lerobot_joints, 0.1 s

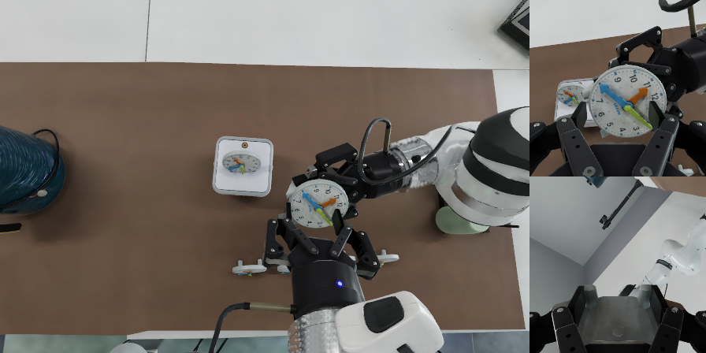R joints -1 11 9 -114 84 83 15, 488 -58 343, -30 95 2, -74 -22 -64, 69. L joints -9 -4 -48 -106 37 128 -63, 467 -71 376, 67 -4 -74, -14 -99 -6, 73. Camera 467 7 765, 14 -1 -99, 0 -100 1
{"right_j1.pos": -1.1, "right_j2.pos": 11.0, "right_j3.pos": 8.9, "right_j4.pos": -113.6, "right_j5.pos": 84.1, "right_j6.pos": 83.2, "right_j7.pos": 14.8, "right_grip.pos": 79, "left_j1.pos": -9.1, "left_j2.pos": -3.6, "left_j3.pos": -48.1, "left_j4.pos": -105.8, "left_j5.pos": 37.3, "left_j6.pos": 127.7, "left_j7.pos": -63.0, "left_grip.pos": 84}

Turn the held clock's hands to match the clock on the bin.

{"right_j1.pos": -1.1, "right_j2.pos": 11.0, "right_j3.pos": 8.9, "right_j4.pos": -113.5, "right_j5.pos": 84.1, "right_j6.pos": 83.2, "right_j7.pos": 14.8, "right_grip.pos": 55, "left_j1.pos": -9.6, "left_j2.pos": -2.0, "left_j3.pos": -48.1, "left_j4.pos": -103.9, "left_j5.pos": 38.4, "left_j6.pos": 126.5, "left_j7.pos": -33.4, "left_grip.pos": 83}
